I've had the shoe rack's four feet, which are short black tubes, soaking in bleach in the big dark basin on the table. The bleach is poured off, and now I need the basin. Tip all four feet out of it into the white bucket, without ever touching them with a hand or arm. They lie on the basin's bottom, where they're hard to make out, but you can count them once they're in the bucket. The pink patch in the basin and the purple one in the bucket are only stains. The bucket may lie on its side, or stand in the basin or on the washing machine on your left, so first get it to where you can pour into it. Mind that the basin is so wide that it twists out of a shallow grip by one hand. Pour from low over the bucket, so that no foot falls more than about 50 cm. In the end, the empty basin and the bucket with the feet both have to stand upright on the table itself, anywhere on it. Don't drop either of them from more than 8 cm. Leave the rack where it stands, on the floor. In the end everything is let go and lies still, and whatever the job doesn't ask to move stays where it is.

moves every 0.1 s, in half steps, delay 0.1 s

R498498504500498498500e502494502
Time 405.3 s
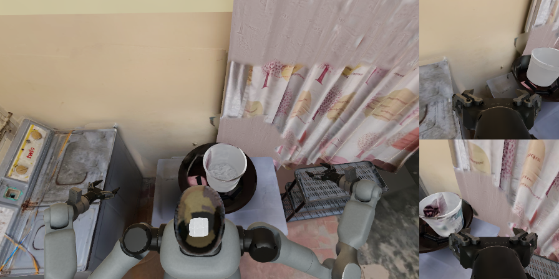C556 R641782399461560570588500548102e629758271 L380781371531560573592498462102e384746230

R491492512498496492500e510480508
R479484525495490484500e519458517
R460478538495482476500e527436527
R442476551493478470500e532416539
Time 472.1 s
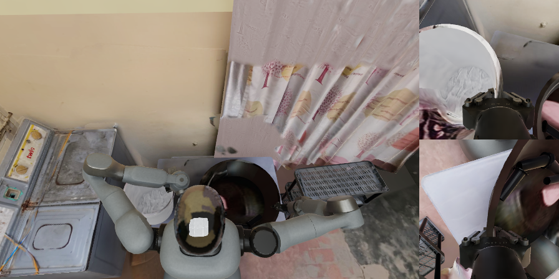C556 R606875372465589530414457527013e634723317 L449828383476593527591511541005e383721361

R504502498 L517514511502496500496
R504502498 L510510508
R504502498 L510510508500496500496
R504502498 L514514509
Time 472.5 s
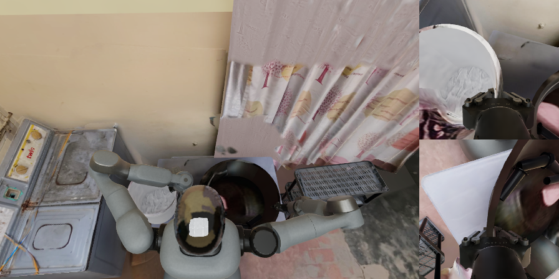C556 R606875372465589530414457527013e634723317 L453831384476593527590510543005e389722365

R504502498 L518518509502496500496
R504502498 L519518511502494500496
R504502498 L519520511
R504502498 L517518513502496500496
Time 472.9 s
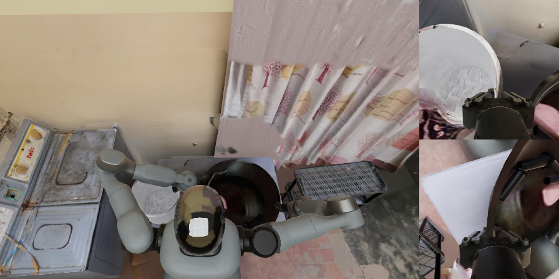C556 R606875372465589530414457527013e634723317 L457835386476593527589510545005e393725368

R504502498 L510512508
R504502498 L508512508
R504502498 L510518508500496500496e506526504
R504502498 L512520509e508530504
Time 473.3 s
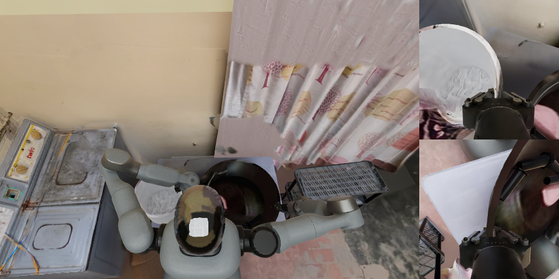C556 R606875372465589530414457527013e634723317 L459839387476593527588509547005e396728370

R504502498 L508518508500496500496
R504502498 L508516508
R504502498 L508514508502498500496
R504502498 L508512508
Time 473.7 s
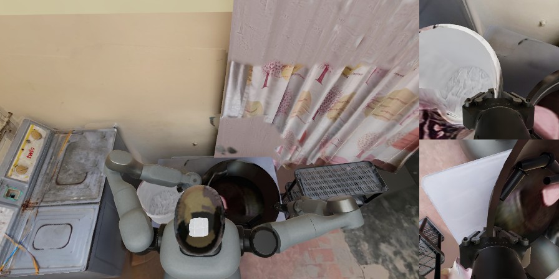C556 R606875372465589530414457527013e634723317 L462843388476593527587509548005e398733371

R504502498 L504512506502498500496
R504502498 L502508504
R504502498 L500508502
R504502498 L500510502e500516498
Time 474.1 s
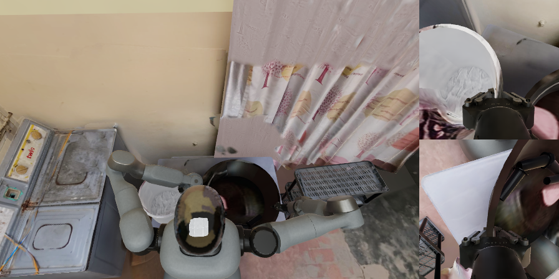C556 R606875372465589530414457527013e634723317 L463845389476593527587508549005e400735372

R504502498 L500510502e500518498
R504502498 L502506502
R504502498 L500506504
R504502498 L502506504
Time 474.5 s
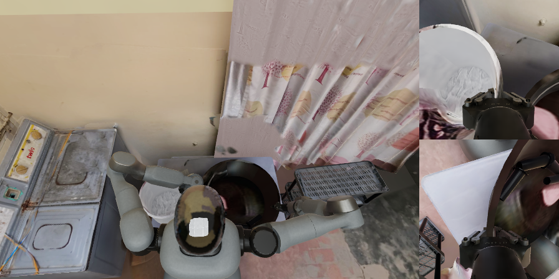C556 R606875372465589530414457527013e634723317 L463847389476593527587508549005e400737372

R504502498 L502506502
R504502498 L502506502
R504502498 L502508502
R504502498 L500508504500498500496
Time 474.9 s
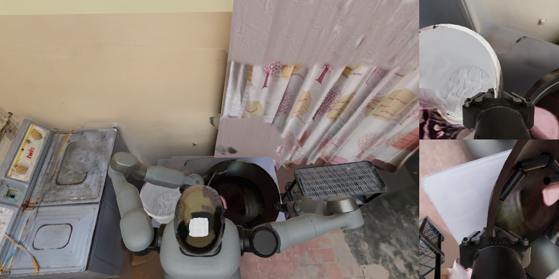C556 R606875372465589530414457527013e634723317 L464849389476593527587508549005e401738372

R504502498 L500508504
R504502498 L500506502
R504502498 L502506502
R504502498 L500506500
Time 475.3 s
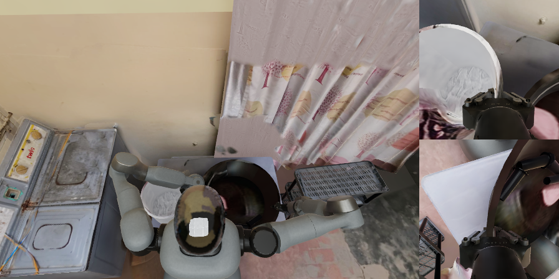C556 R606875372465589530414457527013e634723317 L465850390475593527586508550005e402739372

R504502498 L500504500
R504502498
R504502498
R504502498
R504502498
R504502498
R504502498
R504502498 L500504500500500500538
R504502498 L500504500500500500538
R504502498 L500502500500500500531
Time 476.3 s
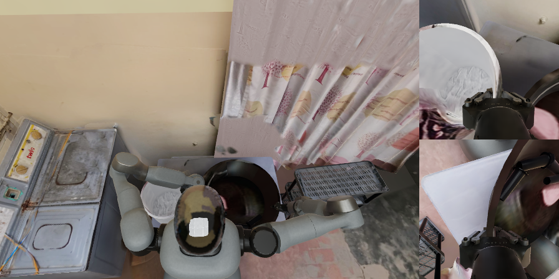C556 R606875372465589530414457527013e634723317 L465850390476593527586508550021e402739372

R504502498 L498500500500500500511
R504502498
R504502498
R504502498
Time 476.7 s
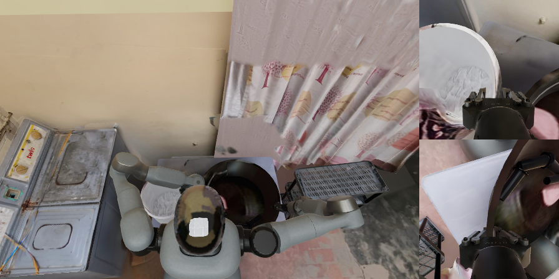C556 R606875372465589530414457527013e634723317 L465850390476593527586508550042e402738372

R504502498
R504502498 L500462500500500500511
R504502498 L500422500500500500511
R504502498 L510394508500508494508
R504502498 L514388507496516490500
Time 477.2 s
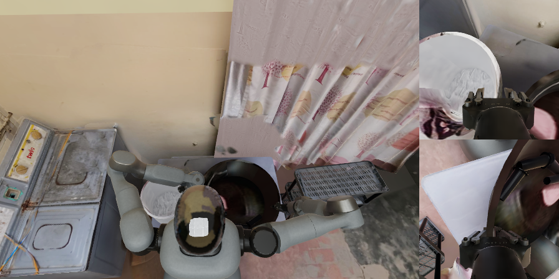C556 R606875372465589530414457527013e634723317 L465838390477594526587508548052e398733370

R504502498 L516404509493524484500
R504502498 L521424511491530478500
R504502498 L521442511489528479500
R504502498 L523448517491526480500
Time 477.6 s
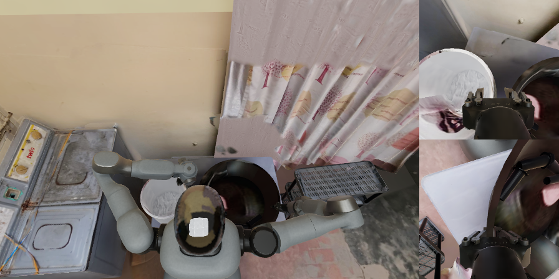C556 R606875372465589530414457527013e634723317 L469822391494597522595499530052e387725364

R504502498 L513470513496514490500
R504502498 L502488508e492508494
R504502498 Le498512498
R504502498
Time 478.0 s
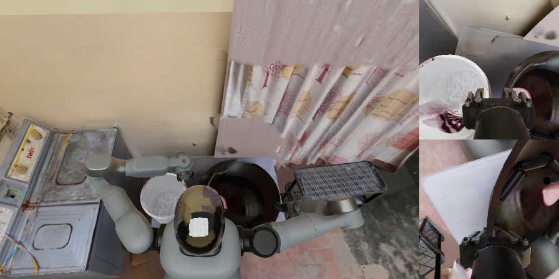C556 R606875372465589530414457527013e634723317 L470818393500598520597495524052e383724361

R504502498
R504502498
R504502498
R504502498
R504502498 L502504506502502498500e500500500
R504502498 L513512515502506496500e502500502
R504502498 L523524527502510494500e510500510
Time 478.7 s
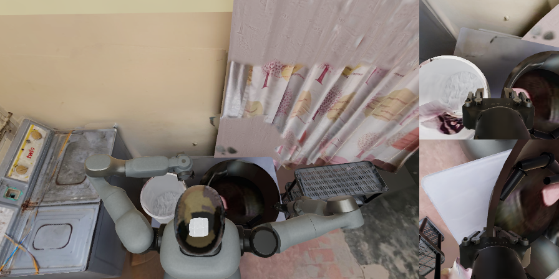C556 R606875372465589530414457527013e634723317 L472819394502598521597493522052e384725362

R504502498 L536534540504512490500e519500515
R504502498 L544546546501516488500e523502519
R504502498 L548554550501520488500e527502521
R504502498 L548560550501524486500e531502523
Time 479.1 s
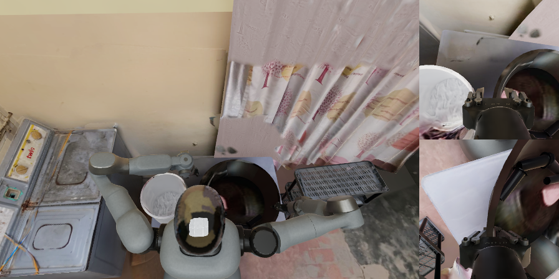C556 R606875372465589530414457527013e634723317 L482827403514596522598484509052e388725364

R504502498 L544566542497526486500e531500523
R504502498 L538568534495526486500e535500524
R504502498 L531568525493524486500e537500524
R504502498 L519568515489524488500e537500522
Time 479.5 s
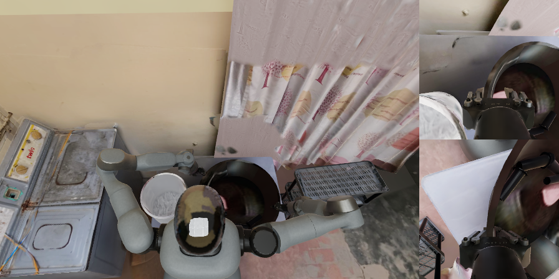C556 R606875372465589530414457527013e634723317 L492840409530594515595472489052e395726369

R504502498 L510562508487524489500e537502522
R504502498 L500556502486522491500e535502518
R504502498 L492548494486520493500e535502518
R504502498 L488538493486516495500e533500516
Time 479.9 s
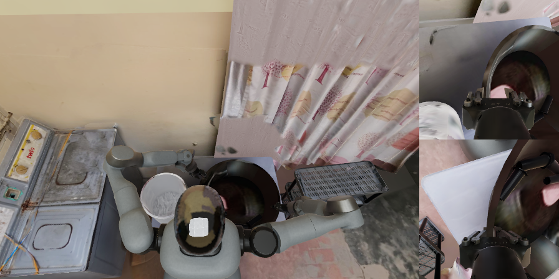C556 R606875372465589530414457527013e634723317 L494851408539592499589462476052e401726373

R504502498 L484530493486512497500e529500513
R504502498 L486522497490510496500e525500511
R504502498 L486516497492506498500e516502507
R504502498 L490510496494504500500e510502506
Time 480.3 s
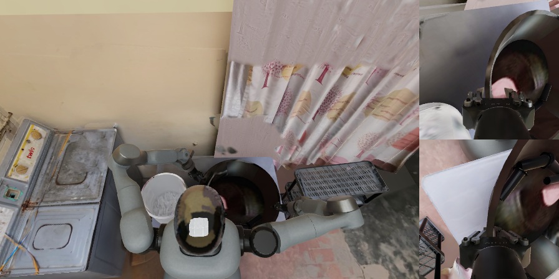C556 R606875372465589530414457527013e634723317 L492855406541590488586457473052e406726375

R504502498 L496504500e506500502
R504502498
R504502498
R504502498
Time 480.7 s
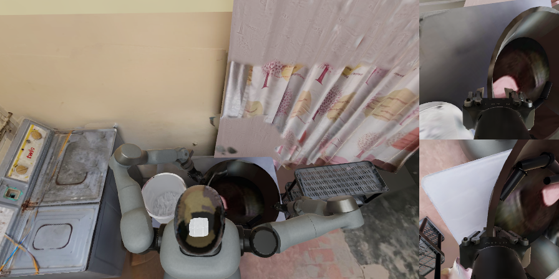C556 R606875372465589530414457527013e634723317 L491856405541590486586457473052e407727376

R504502498
R504502498
R504502498
R504502498
R504502498
R504502498 L506510500
R504502498 L510522498
R504502498 L512530493
R504502498 L512528495e531500511
R504502498 L510522498e533492512
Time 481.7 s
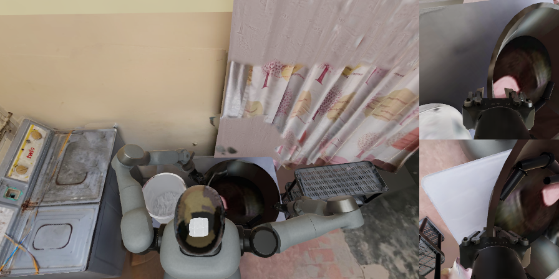C556 R606875372465589530414457527013e634723317 L494861404541590486586457473052e410728377

R504502498 L506520500502500500493
R504502498 L506520502502498500493
R504502498 L510524496500498500495
R504502498 L510522496e524506507
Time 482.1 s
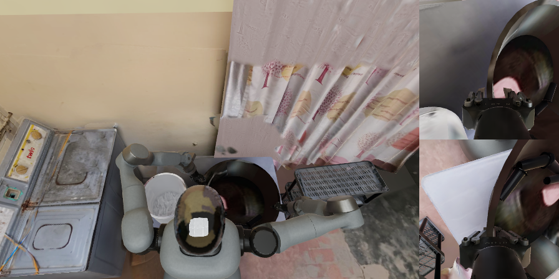C556 R606875372465589530414457527013e634723317 L495865404541590487586457472046e414729378

R504502498 L508520498e524502507
R504502498 L504516500
R504502498 L504514502
R504502498 L504512498
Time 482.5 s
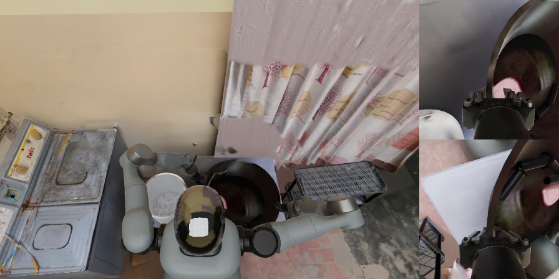C556 R606875372465589530414457527013e634723317 L497868404541590487586457473046e418730379

R504502498 L506512498500500500490
R504502498 L506512498500500500490
R504502498 L506512498500500500493
R504502498 L504510500
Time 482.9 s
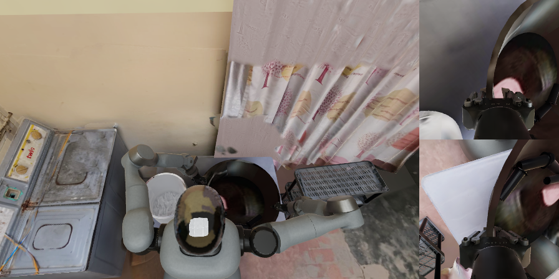C556 R606875372465589530414457527013e634723317 L498870403541590487586457473037e419732379

R504502498 L504510500
R504502498 L504510500
R504502498 L506510498
R504502498 L506510500
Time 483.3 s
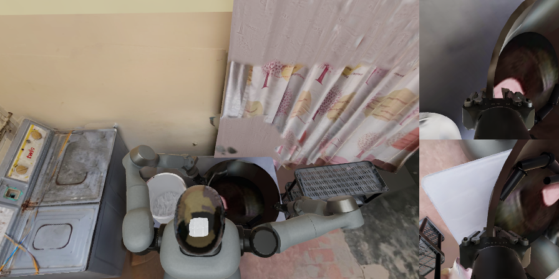C556 R606875372465589530414457527013e634723317 L498872403541590487586457473037e420733379

R504502498 L506510498
R504502498 L504510500
R504502498 L506510500
R504502498 L506510500
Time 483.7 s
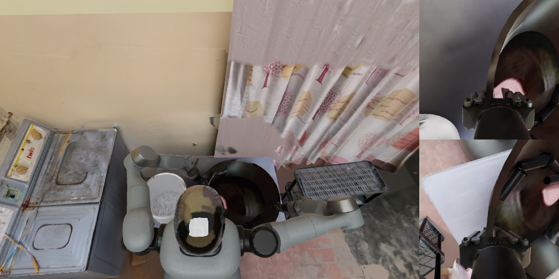C556 R606875372465589530414457527013e634723317 L499874403541590487586457473037e421735380

R504502498 L504506500
R504502498 L502502500500500500463
R504502498 L502500500500500500463
R504502498 L502500500500500500475
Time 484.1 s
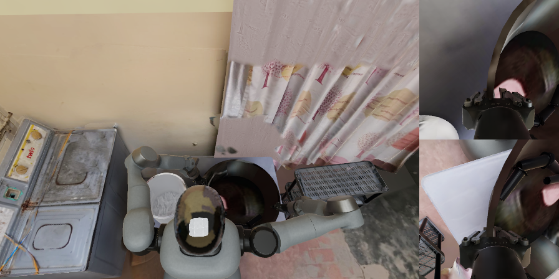C556 R606875372465589530414457527013e634723317 L499875403540591487586458472012e421735380

L506500500500500498488
L506500500500500498488
L504500500500498500488
L504500500
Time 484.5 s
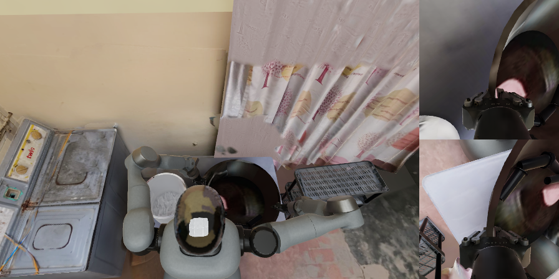C556 R606875372465589530414457527013e634723317 L499875403540590487586457472012e421736380

L504498500
L504498500
L504498500
L504500500
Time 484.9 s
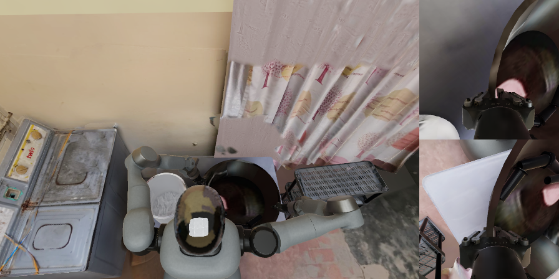C556 R606875372465589530414457527013e634722316 L499875402540591487586458473012e421735380

L504500500
L504498500
L504498500
R507476514 L506474510
R511450529500498500490 L509448520500496498490
R509426568508488500490 L499428524508488498490
R506416590514482497490 L491420518512480497490
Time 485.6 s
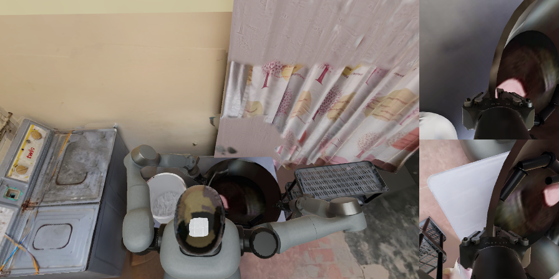C556 R608868376465589528413458524012e634719314 L500867404541590488587457475012e418730379

R498414592514480497490 L482420507514478497490
R494414590516480497490 L480420505514480497490e416456468
R482408585516482499490 L474416505514482497490e410464460
R476406581518484499490 L470412509514484497490
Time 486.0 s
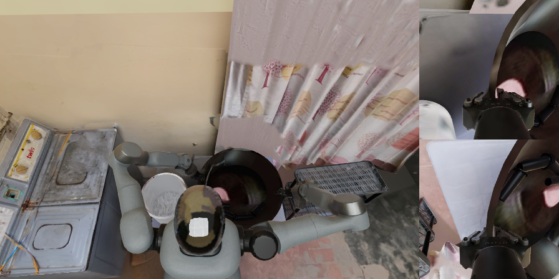C556 R607851392463587531410458509012e634713314 L496851405544590503589457484012e404719373

R468404578518486499490 L463412514516486497490
R461404574518488499490e492460498 L459412516516488497490
R453404568518488499490e490460498 L453414516516488499490e419476440
R449406565520488499490 L449414516516488499490e417486434
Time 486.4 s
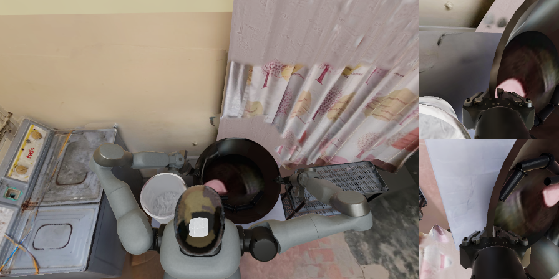C556 R599834405460584537409458496012e633706313 L488833407544588516590458487012e389711363

R445406563520490499490 L445416517518488499490
R441406563522490499490 L443416519518490499490
R435408559522492499490 L437416521520490499490
R431410555522492499490 L433420519520490499490
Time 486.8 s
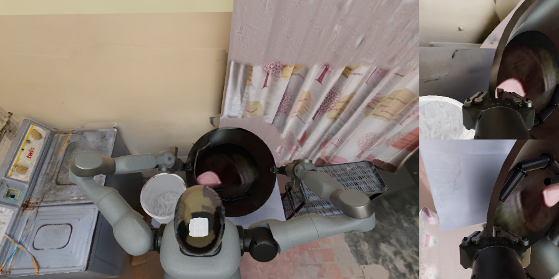C556 R588817415458579544410460485012e631701312 L476817411542585530591460487012e375708349

R428410551522492501490 L431422517518492499490
R426412550522492501490 L431422519518492501490
R422412548522494501490e486472511 L425424520520492501490e443528403
R420412546522494501490e485470515 L423426520520492501490e447540398
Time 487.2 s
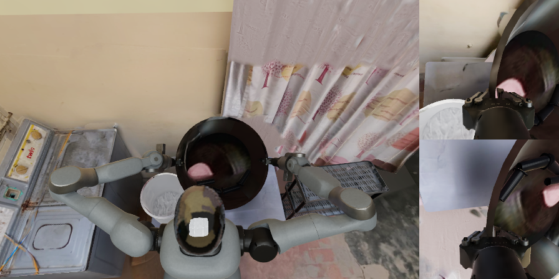C556 R575804422455573551411461477012e630698312 L464803413541582541591462486012e364708333

R418416544522494501490 L421426520518492501490
R416418542522494501490 L419426522520492501490
R412418540522494501490 L415428520520492501490
R410422536520494501490 L413430518520494501490
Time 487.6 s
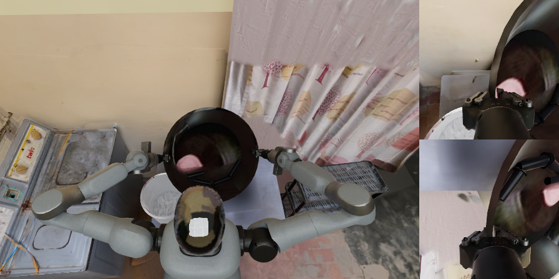C556 R556787431452565559412465468012e627692316 L446788416538575554592465485012e355720311

R409428532520496503490 L413434520520494501490
R411432530520496503490 L413436520520492499490
R437454519514496501490 L437454515514494499490
R461468512510496500490 L459468514510496500490
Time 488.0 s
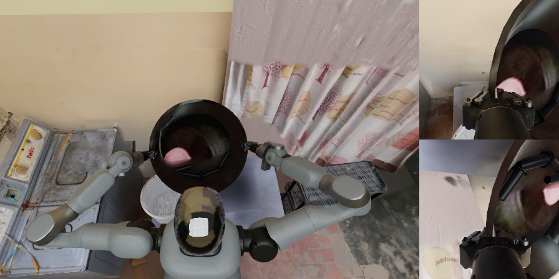C556 R541776436450557565413468462012e623689321 L431778418535569563593467483012e353731296

R470478509506498502490 L469474514508496500490
R470476509506498502490 L469474514508496500490
R470476509508498502490 L469474512508496500490
R468476508508498502490 L467474512508496500490
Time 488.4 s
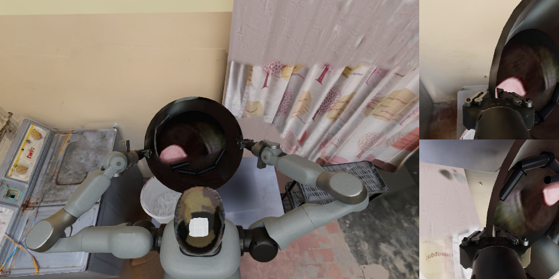C556 R536773437449555567414469460012e621687324 L426775418535567565593469482012e353733292

R476480507 L474480509506496500490
R476480507 L472480509506496500490
R470480507506498502490 L468478510506496500490
R466476508508498502490 L465474512506496500490
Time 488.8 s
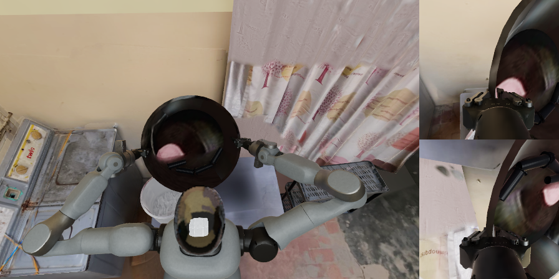C556 R532771438449553568414469459012e620686326 L422773419534566567594470482012e353731289

R468476508508498502490 L466476510506496500490
R466474508508498502490 L464478510508496500490
R466474508506498502490 L464478510508496500490
R474480507 L474482507506496498490
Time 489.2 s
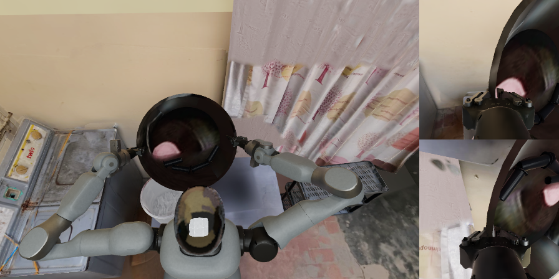C556 R526769439448551569415471457012e618685328 L417771419534564569594470482012e353729285

R474480507506498502490 L472480507506496500490
R470480507508498502490 L468478510506496500490
R466478508508498502490 L464476510508496500490
R466478506506498502490 L464478508508496500490
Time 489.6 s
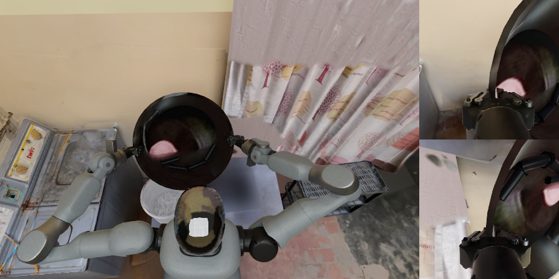C556 R522767440447548570415472456012e616684331 L413769420533562571594471482012e354728282

R466478506506498502490 L464478508508496500490
R466478506506498502490 L464478508508498500490
R474482505 L472480507506498500490e501484488
R474484505504500502490 L472482507504496500490e501480488
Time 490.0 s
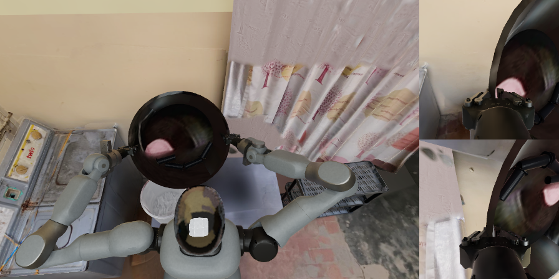C556 R517765441447547571415472455012e613683334 L408767420533560573594472481012e354727279

R470482505506500502490 L466480508506496500490
R464480506508498502490 L462480508508496500490
R464480506506498502490 L462480506508496500490
R466482506506498502490 L464482506506496500490
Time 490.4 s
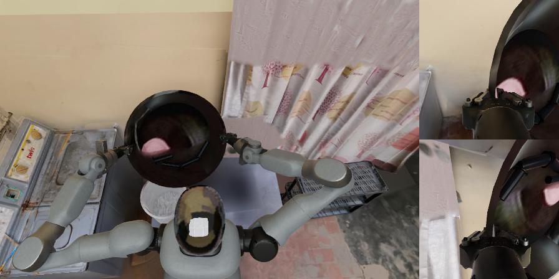C556 R512763441447544572415473454012e610682337 L403765420532559574594472481012e355725276

R466482506506498502490 L464480508506496500490e505478484
R474482505506498502490 L472482507506496500490e503474488
R472482505506498502490 L470482505506496500490
R468484506506498502490 L466484506506498502490
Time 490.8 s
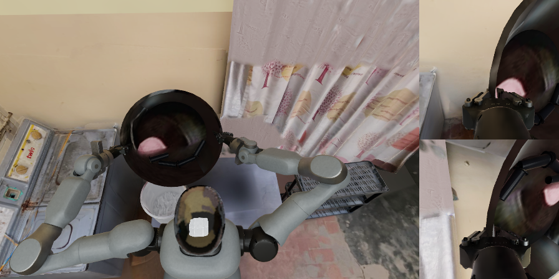C556 R507762442446543573416474453012e607681340 L398764420531557576595473482012e355722274

R464482506506498502490 L462484504506496502490
R464484506506498502490 L462484504506496500490e507474484
R464484506506496502490 L462486504508496500490e507468484
R464484506506496502490 L462484504508496500490
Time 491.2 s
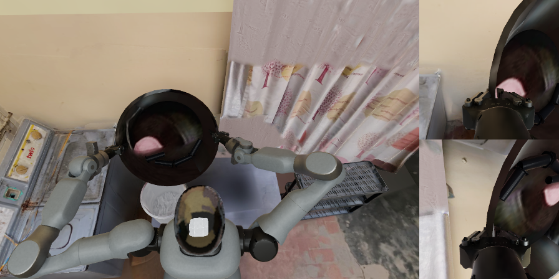C556 R501761443445541573416475451012e604681343 L392764420530555578595474482012e356719272

R474486503 L470484505506498500490
R472488503 L470486505
R468492504504498502490 L466488504504496502490e506474492
R466492504 L462490502506496502490e508466490
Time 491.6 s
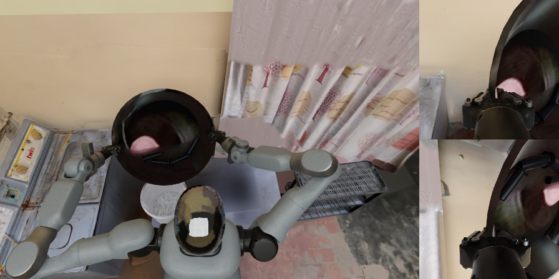C556 R497761443445539573417476450012e601681346 L388763420530554578595474482012e357717270

R468490504 L466488502506496500490
R468488506504498502490 L466488504506496500490
R472490505 L470488503506496500490
R474492503 L472490503e506478496
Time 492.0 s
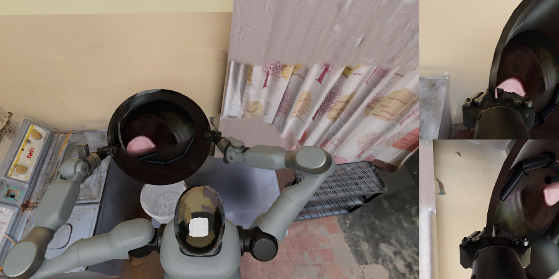C556 R491761444444538573417476449012e597681350 L383764419529553580595475482012e358712269

R478490503504498502490 L476488503e506474498
R480490503 L476486503
R480492503 L478488503
R480492503 L478490503
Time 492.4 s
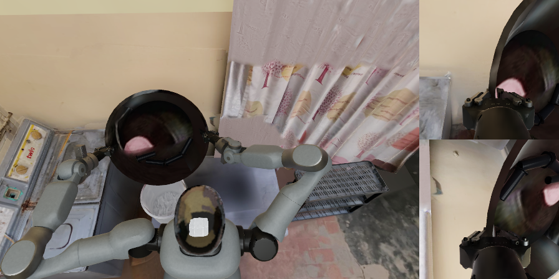C556 R488762444443538573418476448012e595681352 L380764419529553580595475483012e359709269

R482492503 L480492501504496502490e506480498
R484492503 L482492501e506476498
R486490503 L484488503
R484490503 L482488503
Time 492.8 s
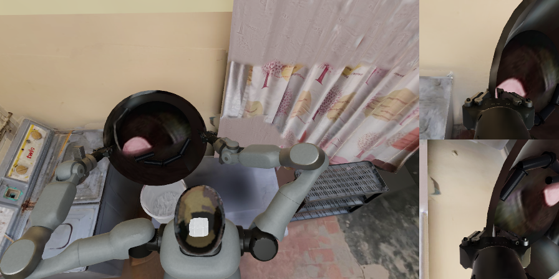C556 R486763444443538573418477448012e593682353 L378765419528553580595475483012e359707268

R484488503504498504490 L482488503
R484490503 L482490503
R484490503 L482492503
R484490503 L480492503e504482500
